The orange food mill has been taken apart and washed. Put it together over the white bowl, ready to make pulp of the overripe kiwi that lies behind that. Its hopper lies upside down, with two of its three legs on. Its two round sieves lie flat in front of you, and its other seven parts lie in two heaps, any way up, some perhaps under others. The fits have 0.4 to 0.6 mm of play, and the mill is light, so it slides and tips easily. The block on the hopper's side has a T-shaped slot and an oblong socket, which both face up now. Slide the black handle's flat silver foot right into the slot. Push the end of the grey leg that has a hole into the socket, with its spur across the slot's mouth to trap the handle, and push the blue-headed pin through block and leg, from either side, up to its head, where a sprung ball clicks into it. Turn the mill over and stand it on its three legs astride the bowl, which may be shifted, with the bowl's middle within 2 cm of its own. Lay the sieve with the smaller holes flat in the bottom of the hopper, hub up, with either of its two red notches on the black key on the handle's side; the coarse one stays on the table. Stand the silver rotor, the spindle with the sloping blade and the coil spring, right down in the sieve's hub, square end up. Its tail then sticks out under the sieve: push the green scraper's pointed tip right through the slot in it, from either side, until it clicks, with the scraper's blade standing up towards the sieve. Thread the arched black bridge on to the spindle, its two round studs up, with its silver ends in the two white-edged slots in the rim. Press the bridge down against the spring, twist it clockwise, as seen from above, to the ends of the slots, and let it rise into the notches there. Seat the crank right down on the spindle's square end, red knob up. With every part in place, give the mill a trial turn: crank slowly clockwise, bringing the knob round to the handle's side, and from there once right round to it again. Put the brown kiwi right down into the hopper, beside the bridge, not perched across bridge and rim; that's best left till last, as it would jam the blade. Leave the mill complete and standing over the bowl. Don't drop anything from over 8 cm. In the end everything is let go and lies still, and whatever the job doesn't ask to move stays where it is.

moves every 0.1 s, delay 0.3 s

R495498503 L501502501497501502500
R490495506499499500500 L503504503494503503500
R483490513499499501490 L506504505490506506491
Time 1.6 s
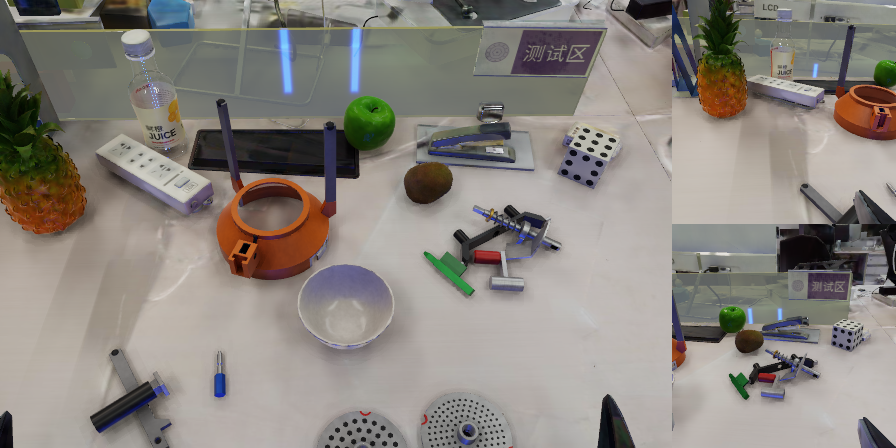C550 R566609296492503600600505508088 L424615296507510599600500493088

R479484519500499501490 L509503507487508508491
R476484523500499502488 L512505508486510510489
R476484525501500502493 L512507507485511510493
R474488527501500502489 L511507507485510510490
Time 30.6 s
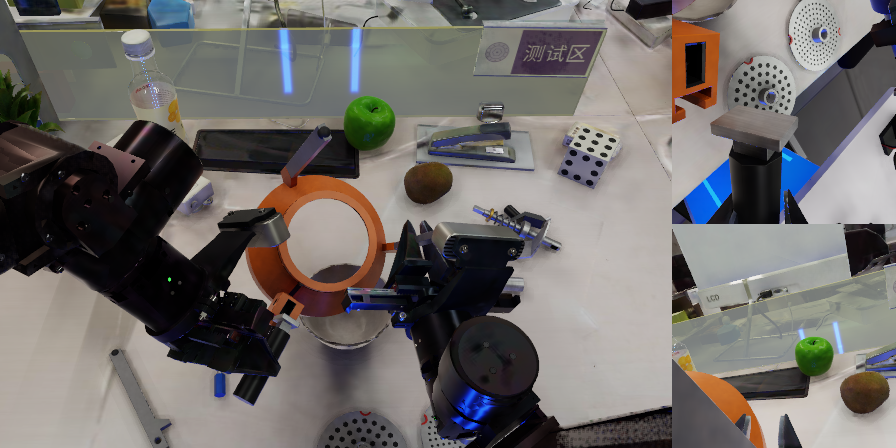C550 R522611342484495599594531516014 L488616305557581488569445452019

L496506505503500502490
L496506504
L496505504
L497503504
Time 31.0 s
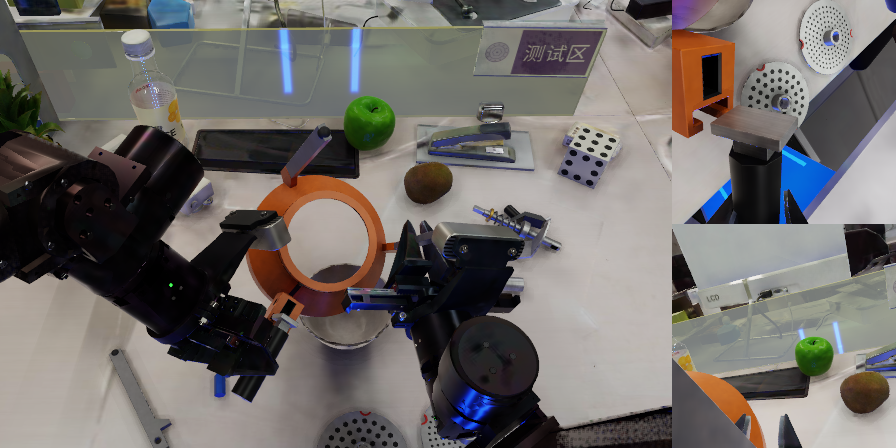C550 R522611342484495599594531516014 L487618306555583491568449448019

L498503503
L498503503
L498504502
L498503502
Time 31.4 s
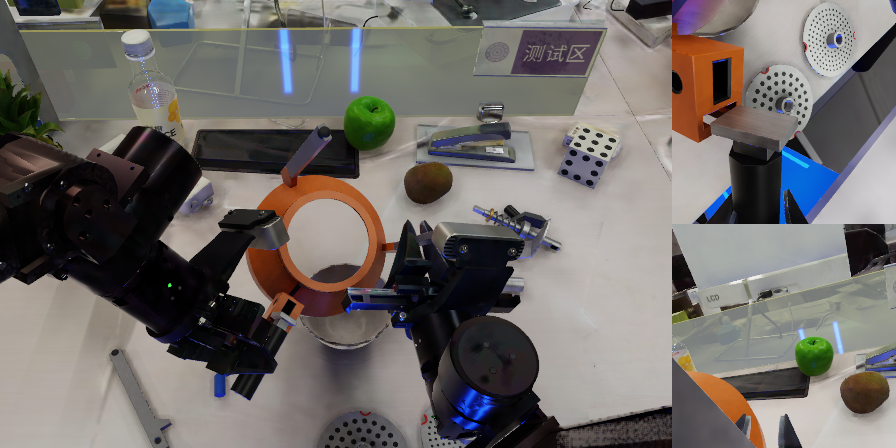C550 R522611342484495599594531516014 L487619307555583492568449447019

L498503502
L498503502
L498503502
L499502501
hold
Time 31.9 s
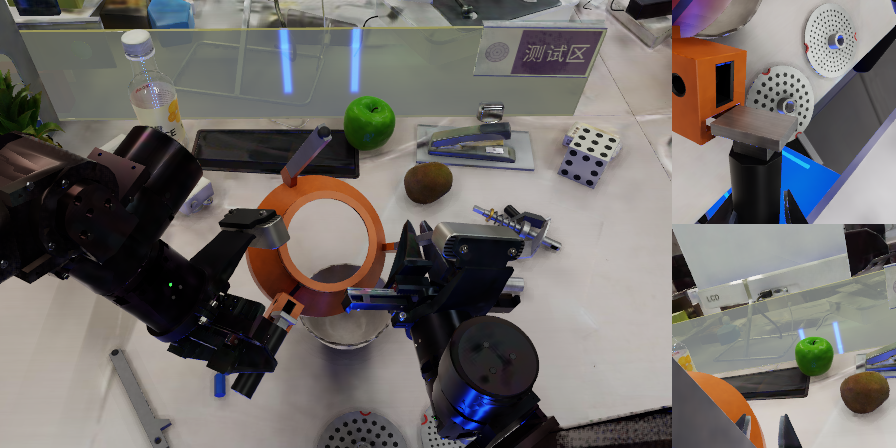C550 R522611342484495599594531516014 L487619308555583492569450447019

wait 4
L499502500502501500490
L499502499
L498501499
R499498500 L498500498
R499498500 L498501498
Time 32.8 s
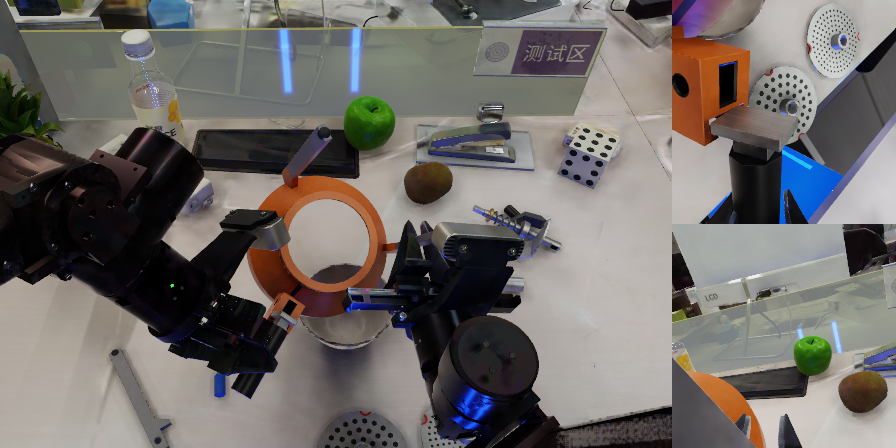C550 R522611342485496599594530516014 L487620308555583492568450447019

R499498500 L498500499
hold
L500499500
hold
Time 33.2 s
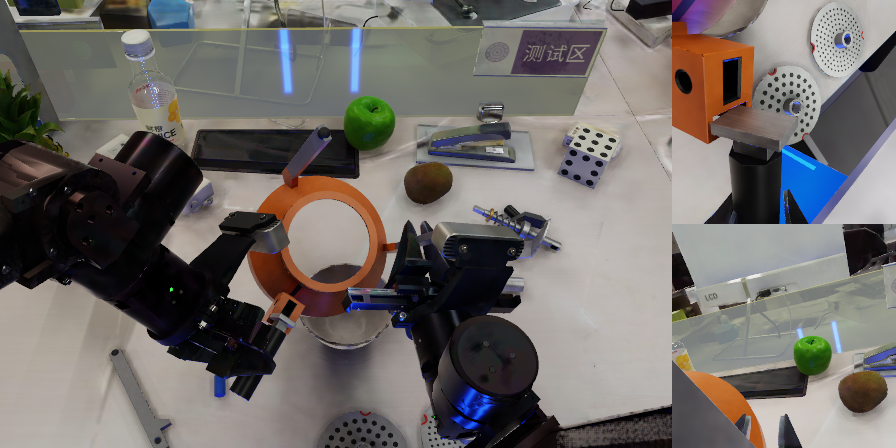C550 R522611342485496599594530516014 L486620308554584493569451446019

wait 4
L502501499
L503503499502501500490
L504504499
L504504499
L503501499501501498490
L501501501
L501501501500503497490
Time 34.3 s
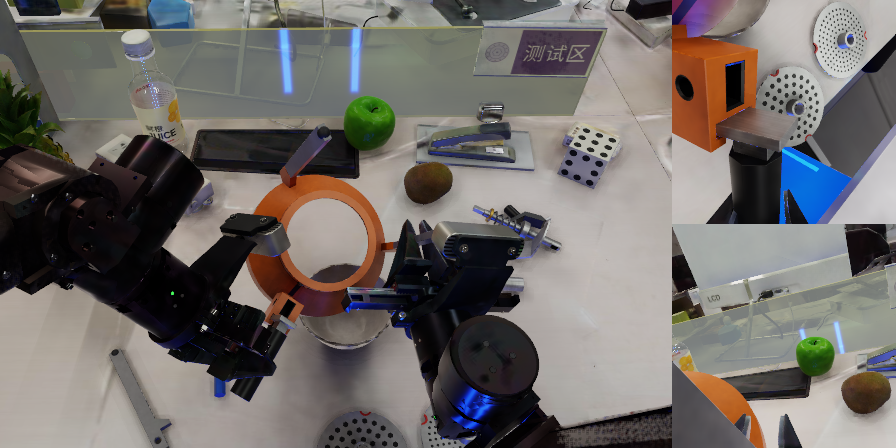C550 R521611342484495599594531517014 L486621308554584494569452445019

L501501500498506495490
L500502500498507494490
L499502501498508494490
L500503501501504493490
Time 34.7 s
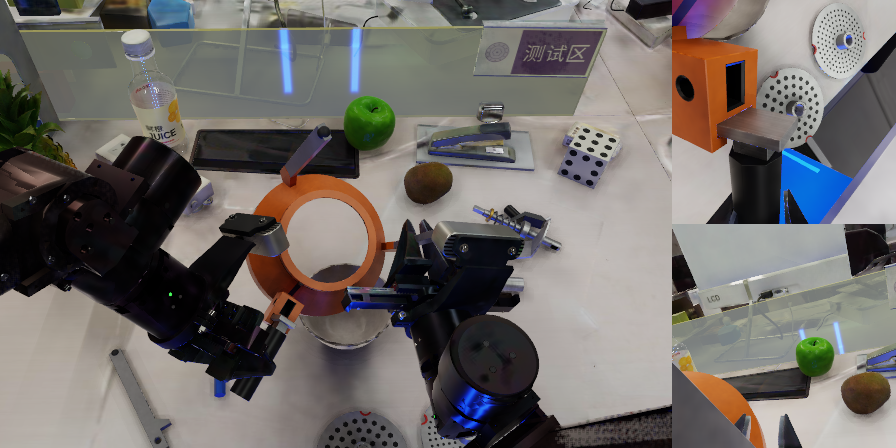C550 R522611342484495599594531517014 L486621308555583493567451444019

L502504500503500491490
L503504500504498492490
R502501500 L505500500504497493490
R502501500 L503498500500501498490
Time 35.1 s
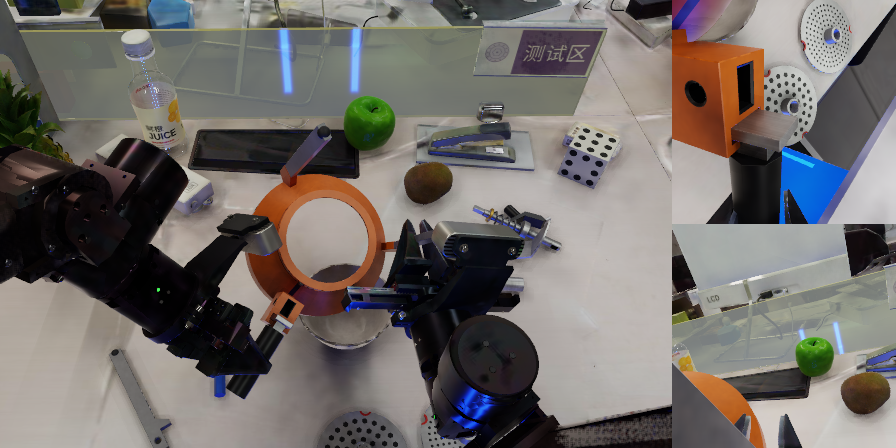C550 R521611342484495599594531517014 L485623309561579490560446441019

R503501500 L501496501497505502490
R502501500 L501496501497505502490
R499502500 L500499498498503500490
R499503500 L501500498
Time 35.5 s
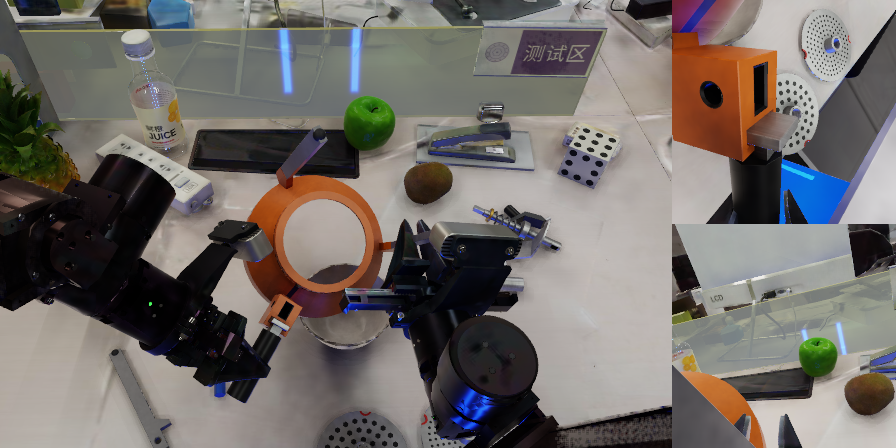C550 R521610342484494599594531517014 L485624309564577492559445441019

R500502500 L501500499
R500502500 L502500499
R500502500 L502500499
L502499499
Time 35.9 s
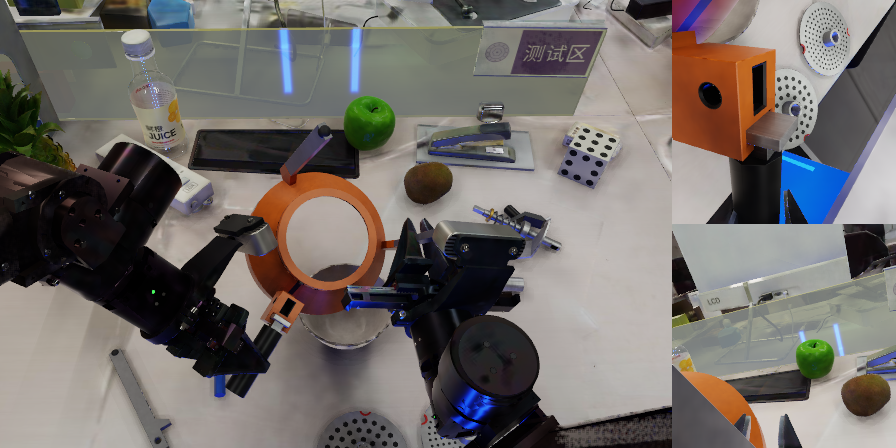C550 R522610342485494599594531516014 L485623309562577489558445440019

L502499499
hold
hold
hold
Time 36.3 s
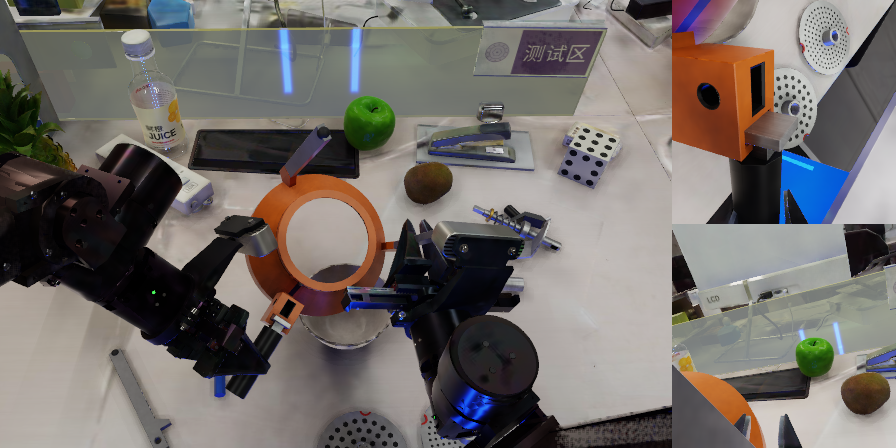C550 R521611342484495599594531516014 L485623309563577489557445440019

L500502501500499499490
L499505502500497499490
L498505504499499500490
L496504505499502502490
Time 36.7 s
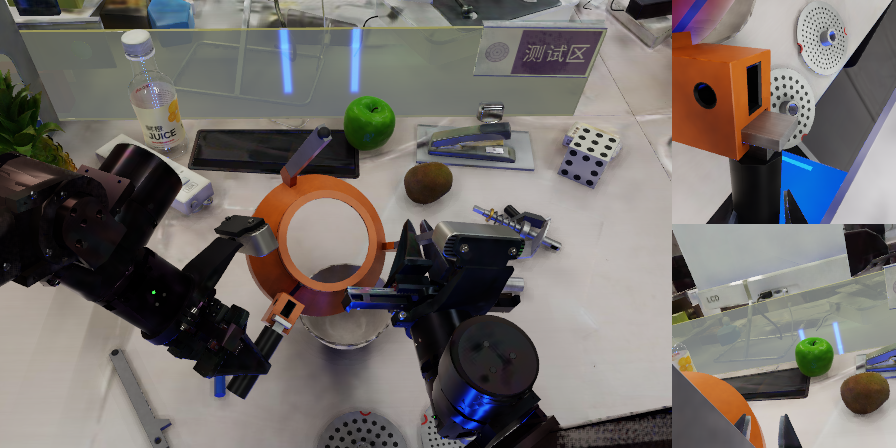C550 R522611342484495599594531516014 L485623309563577488557444440019

L496504505
L497505504501499501490
L498503503
L498502502
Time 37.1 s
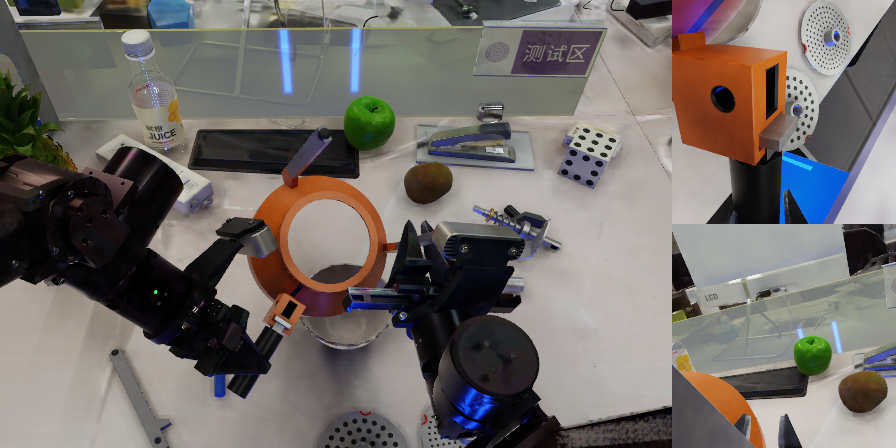C550 R522611342485495599594530516014 L485625310563577487557443440019

hold
hold
hold
hold
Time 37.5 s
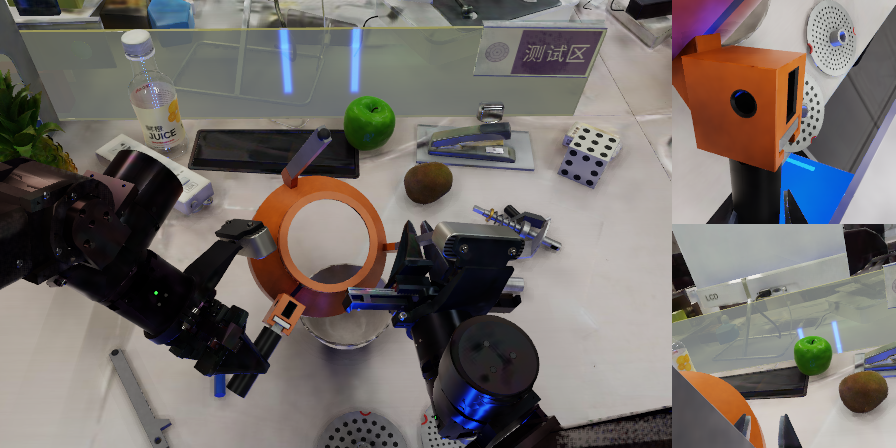C550 R522611342485495599594530516014 L485626311563576487557443440019

hold
hold
hold
L500500500500500500520
R501501500 L501500500500500500520
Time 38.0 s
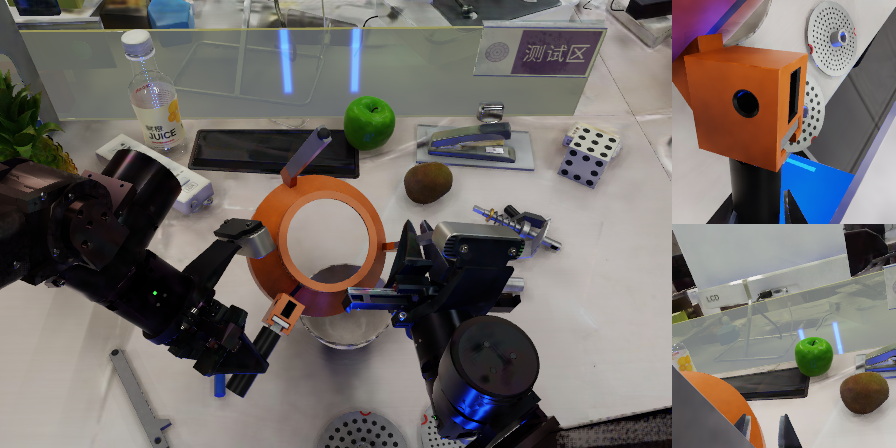C550 R522611342484495599594530516014 L484626311563577488557444440019

L501500500500500500517
L500499499
L494492500
L489485500
R502500501499500499490 L483478502501503499500
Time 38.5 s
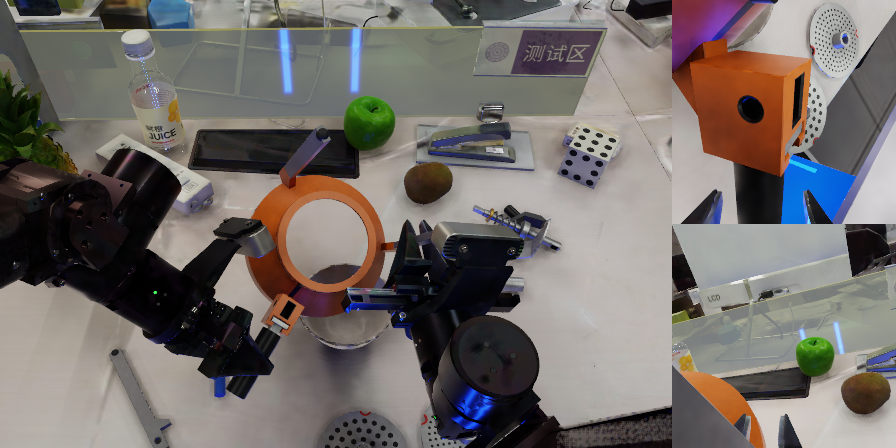C550 R521611342484495599594530517014 L484626311563577489558444441038

R503500502 L481476501503506499500
R503497504497493497490 L488484498512518497500
R502494505495488495490 L496493496522530495500
R501494506493483493490 L501498496530540494500
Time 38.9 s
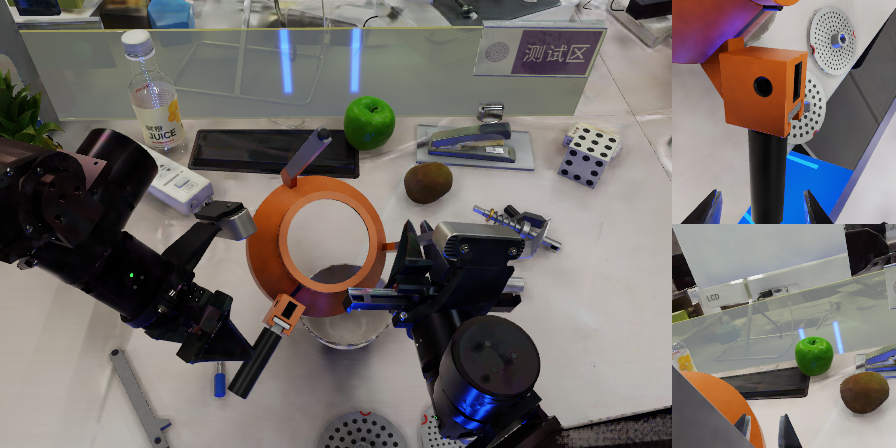C550 R522611342484495599594530517014 L479621313562577490558445439038

R500498506491481492490 L503498497535545493500
R500499506491479492490 L503498497537547493500
R499499506492479492490 L503498497537548492500
R499501505492479491490 L502498497538548492500
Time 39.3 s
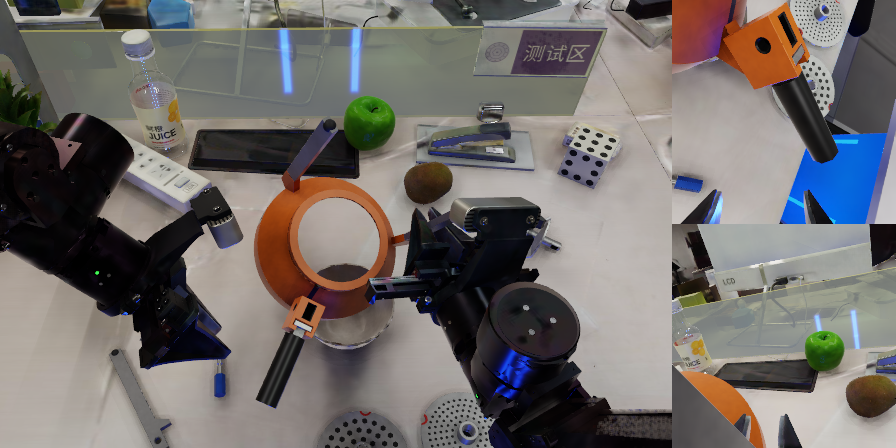C550 R524609344470503595592527528014 L476618313562578489528465411038

R499502505492479491490 L502498497537548492500
R500503504491479491490 L493503499527538496500
R500504503491479491490 L484507500518529501500
R500508502491480492490 L474516501508521507500
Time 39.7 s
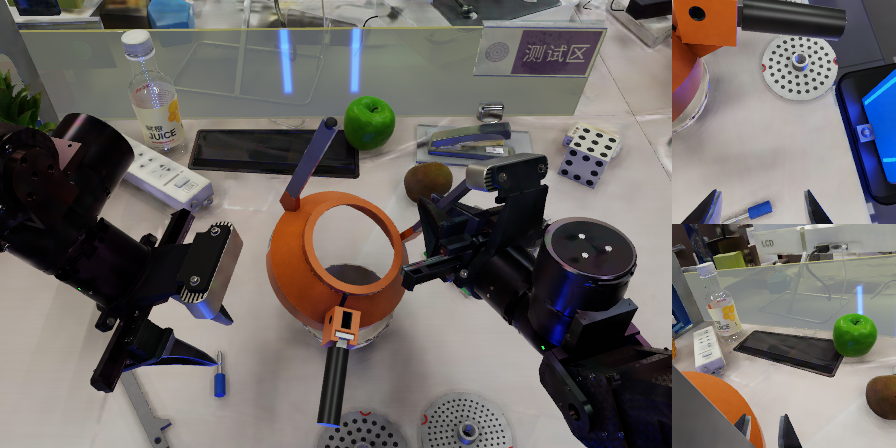C550 R525608347448515584585523548014 L476618313562578489471510405038

R500511501491481492490 L469523499502517512500
R499510500493485494490 L473522498499512511500
R499508499493485494490 L473522497498511512500
R500509499493484494490 L471523498498511513500
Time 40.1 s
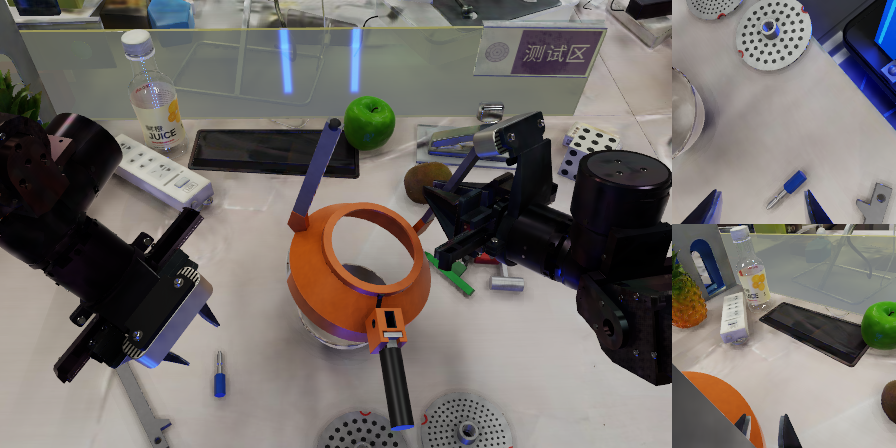C550 R526608350432527568573521565014 L470621314555582486440528425038

R500508498493485495490 L473521498497509512500
R500509497493487496490 L475518498497508511500
R498508496494488497490 L478516498497508511500
R499507495495489497490 L479516497497507510500
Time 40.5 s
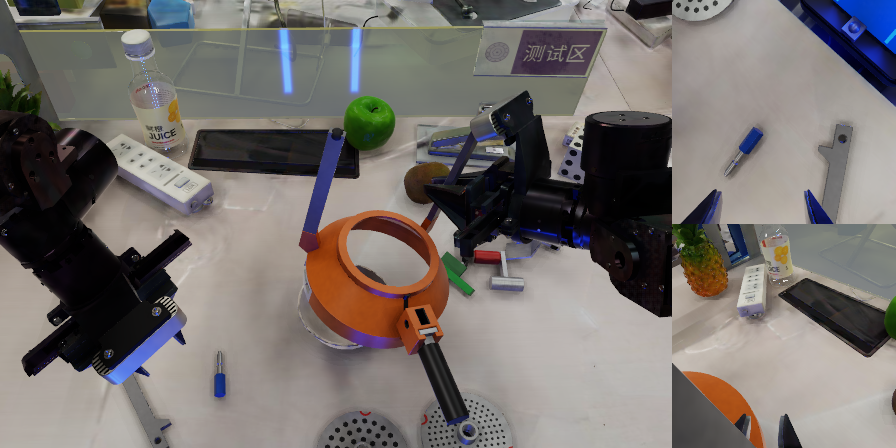C550 R527609352424536554563521574014 L460629315540590480427517434038

R499506495495490498490 L483513497497506508500
R498504494495492499490 L488509497497504505500
R499504494495491499490 L491508496497503505500
R499504494495490499490 L491507496497503504500
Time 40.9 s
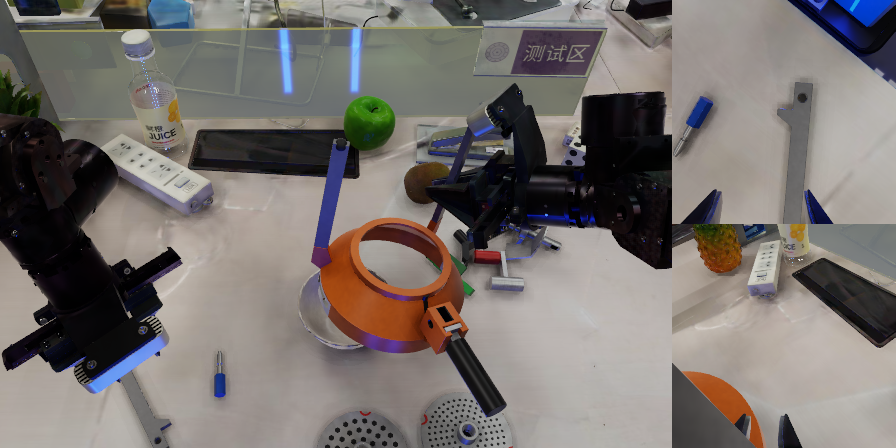C550 R528611354421543544556521580014 L452635316526594477420507440038

R499505494494490499490 L492507496497503504500
R498505493494491499490 L493506496497502503500
R498505493494489499490 L496504496497501502500
R499506494493488499490 L497503496497501501500
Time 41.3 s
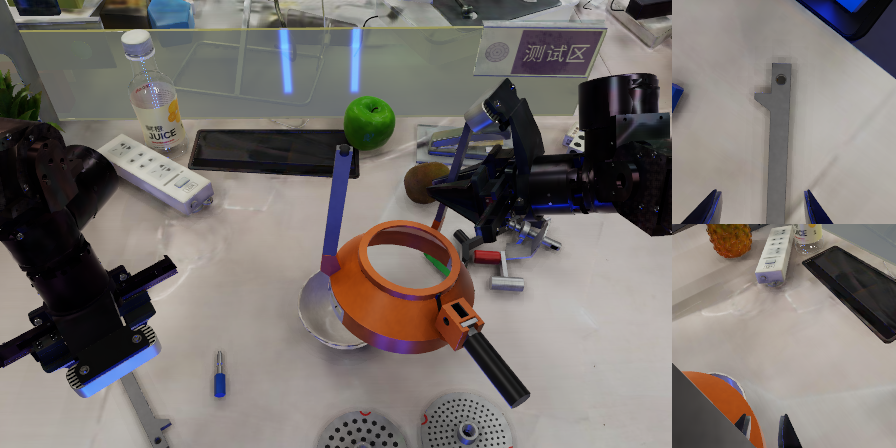C550 R529612355419547537551522584014 L448637316520595476418502443038

R499506492493489500490 L498502496
R498504490494492501490 L499501496
R497500490495494502490 L499501495
R497498491496495503490 L499502495
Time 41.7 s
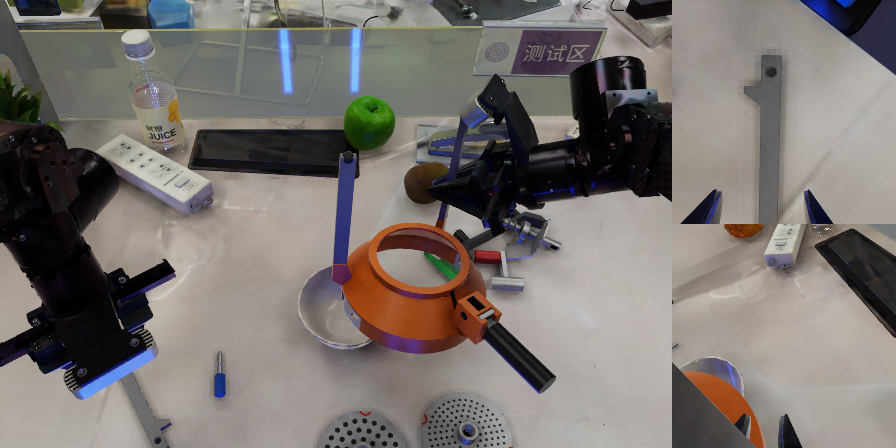C550 R529615356419552527543523587014 L447638316517595475417501444038

R497498491496496504490 L500501496
R497498491496497504490 L500501498
R496497492496498504490
R496497492497498504490
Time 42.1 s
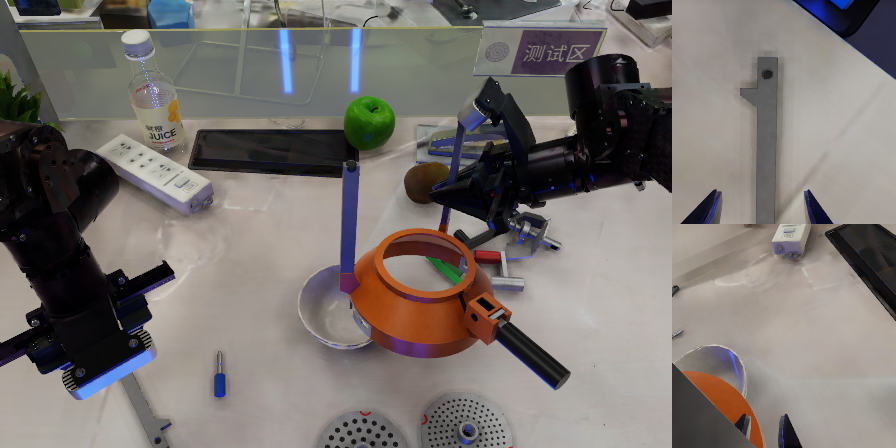C550 R530616356419554522540523589014 L447639316517595474417500444038

R497497494497498503490
R498498496
R499499498
hold
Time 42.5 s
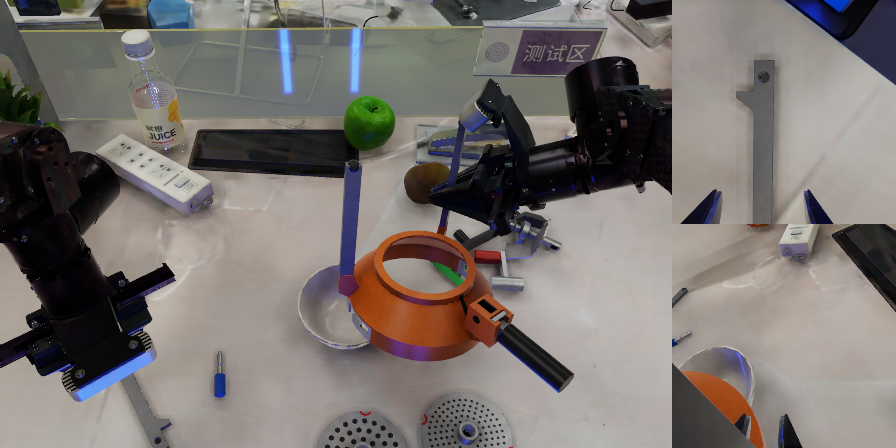C550 R529616355417552520538526589014 L447639315517595473417499444038

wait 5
L502506499
R500499500 L504511498
L506521497501500499500
L507527497
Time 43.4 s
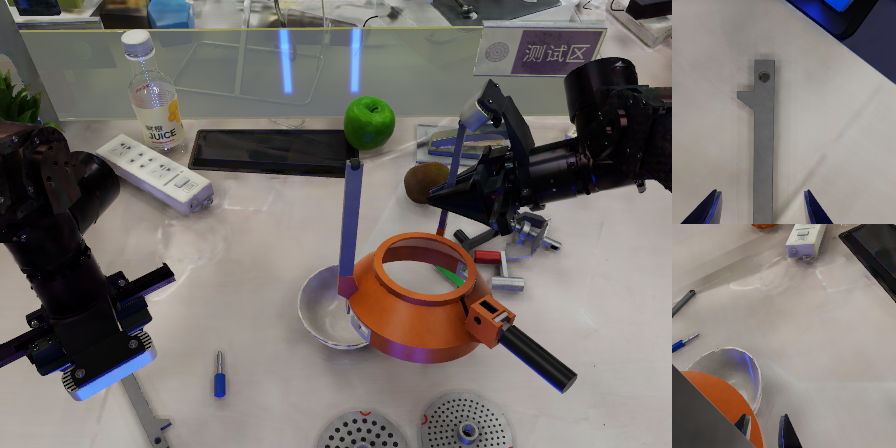C550 R529615354416551519537528589014 L447639315517595473417499444038

L506525499502500498500
L504521501
L503515501
L503512500
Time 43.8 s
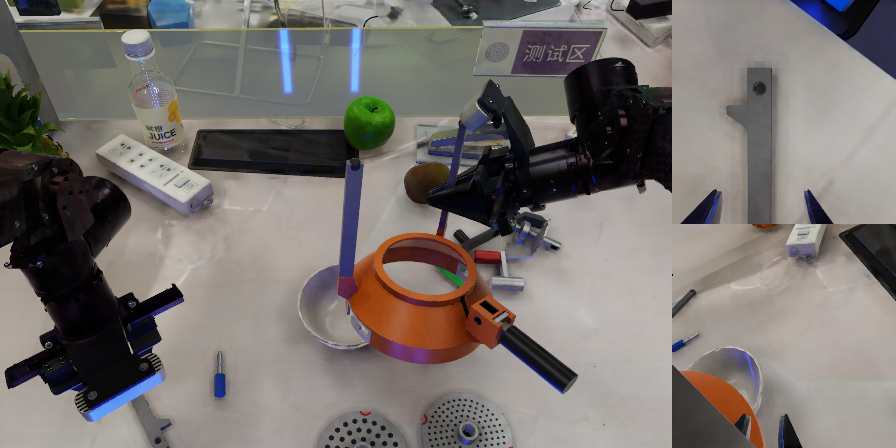C550 R529615354416551519537528589014 L448647313517595473416499445038

L502507500
L502504500
L501502500500499500461
L501501500500499500461
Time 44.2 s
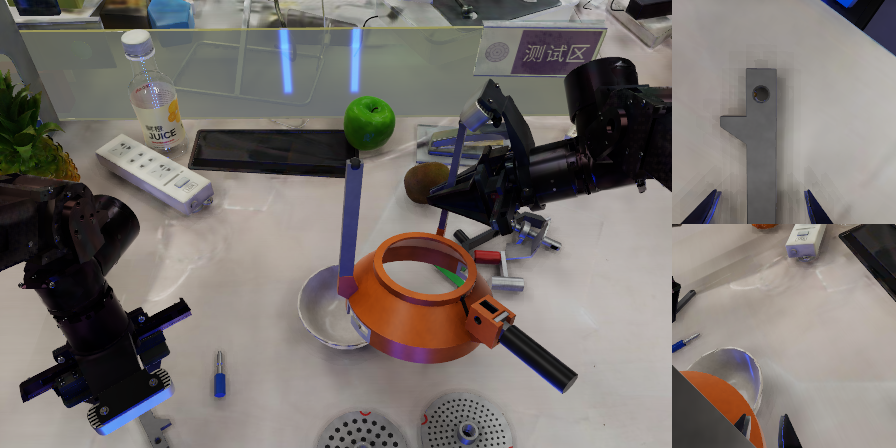C550 R529615354416551519537528589014 L449652313518595474416501446038

L501501500500499500475
L501501500500500500487
L501501500500500500487
L501501500500500500487
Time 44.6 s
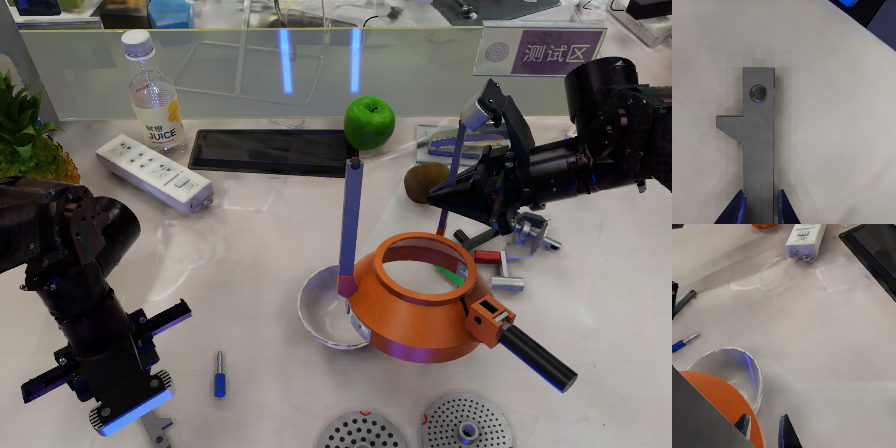C550 R529615354416551519537528589014 L449652313518595474416501445013

R495497499499499500490
R490494498498498500490
R477496494492495500490 L501498500
R466500490486492499490 L500496500
R475504490488494499490 L500496500
R482512490490496499490 L500484499
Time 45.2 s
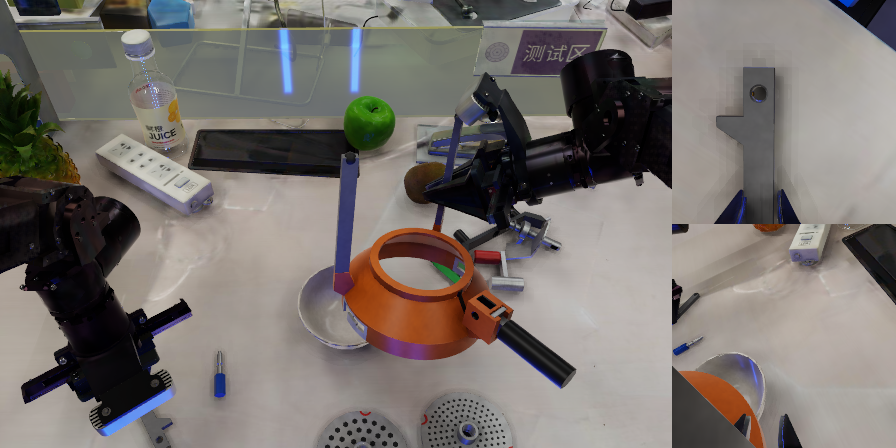C550 R526613354416551517535529589014 L449652313518595474416501445013

R486518495492497500490 L500472499
R489515497494498500490 L504462498503502499490
R492507496496498500490 L507458496505504498490
R498499499 L508462495505505498490
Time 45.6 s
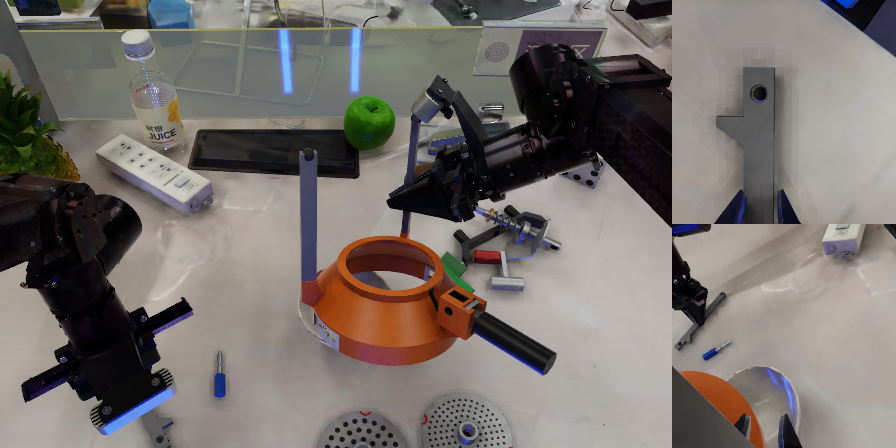C550 R517615352415553504529540587014 L449650313518595474416500445013

L511464495507506497490
R500502499 L514464495508508496490
R500502499 L517461496510509496490
L511472497507506497490
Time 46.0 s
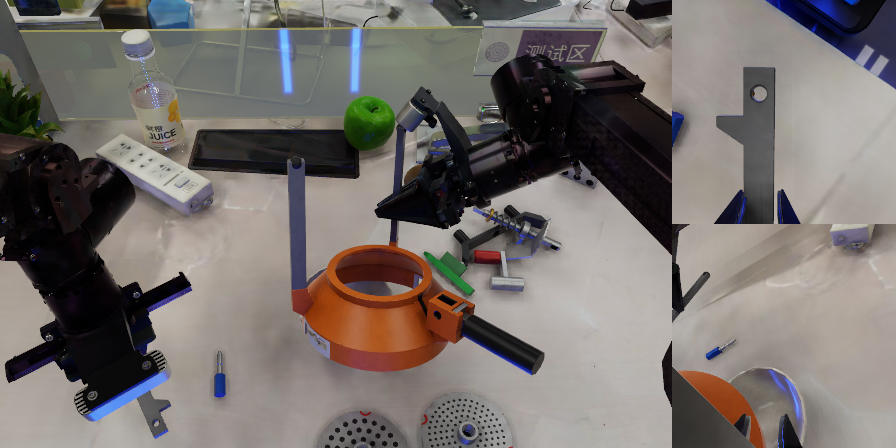C550 R515617351416553500527543586014 L452637313518596479414505449013

L512473497507506497490
L515470498509507497490
L519462498511509496490
L512474499507506497490
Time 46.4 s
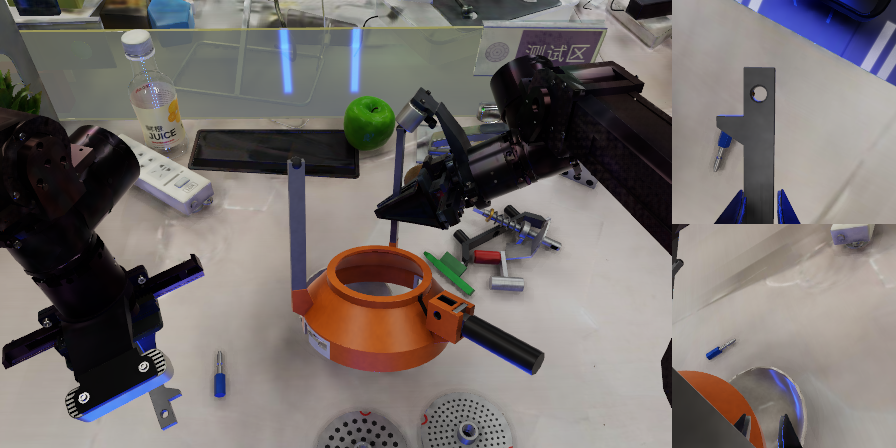C550 R515618351415553500527543586014 L458626311521597487411514457013

L512477499507507498490
L516473500510508497490
L520467500512510496490
L521467502513510496490
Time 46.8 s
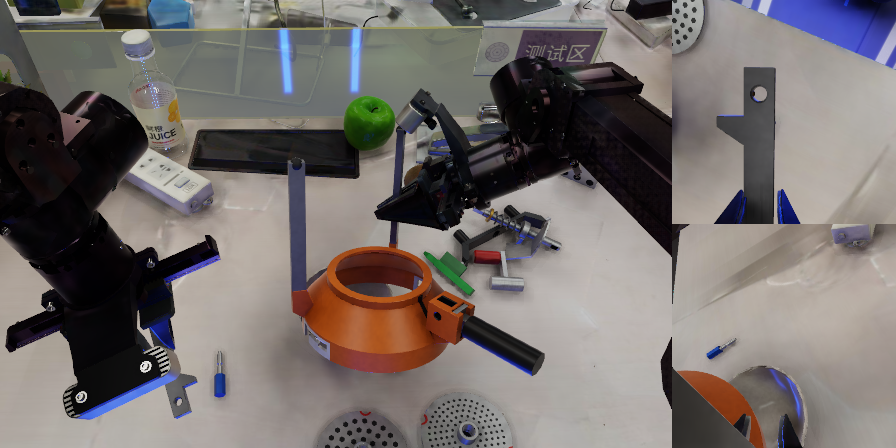C550 R515618351415553500527543586014 L464616311524597494408521467013

L523468503513510497490
L520472503512508497490
L522473504512509496490
L524473506514510496490
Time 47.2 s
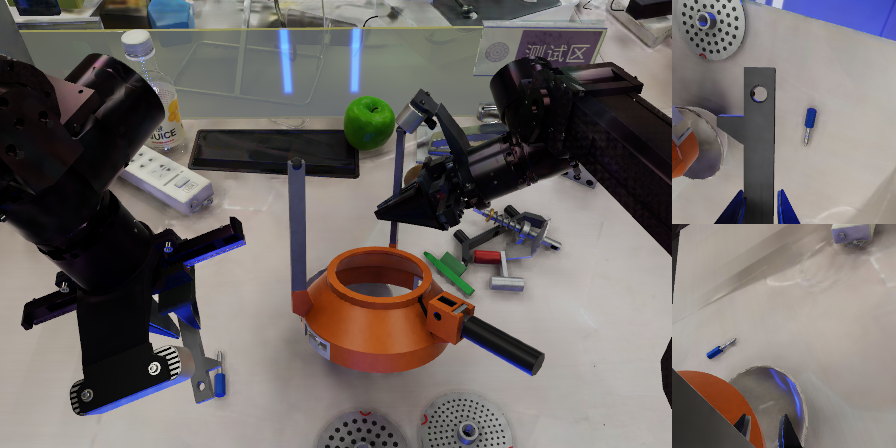C550 R515618351415553500527543586014 L473606311529596504406529481013

L521476507513509497490
L524478507513509497490
L528478509514510496490
L523481510513508496490
